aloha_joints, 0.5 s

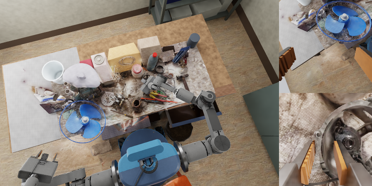R joints 8 83 -51 67 62 13, 555 -154 30, 44 9 -90, 56 -81 19, 21. L joints -104 6 -115 -125 132 -9, 213 492 420, 55 -3 -83, -50 -81 -30, 68. Camera 175 3 1348, 23 -7 -97, -28 -96 0
[-1.807, 0.099, -2.002, -2.186, 2.309, -0.166, 1.00, 0.133, 1.455, -0.890, 1.173, 1.074, 0.221, 0.30]

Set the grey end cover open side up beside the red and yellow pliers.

[-1.807, 0.099, -2.002, -2.186, 2.309, -0.166, 1.00, 0.132, 1.456, -0.890, 1.169, 1.072, 0.217, 0.00]
